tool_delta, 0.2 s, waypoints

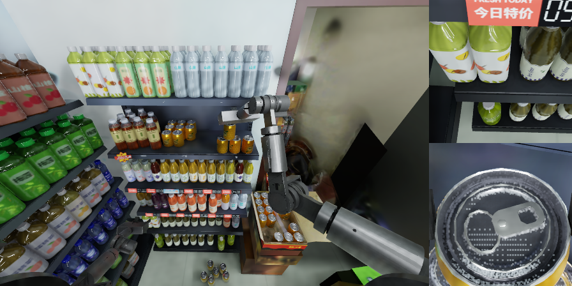R 82 339 703, -17 58 79, 98 0 21, 57. L -538 1077 575, 0 68 73, 100 0 1, 96. Base. Camera 532, 0 56 83, 100 1 0

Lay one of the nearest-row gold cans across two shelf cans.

R500500500500500500505 L501500500 B500500500
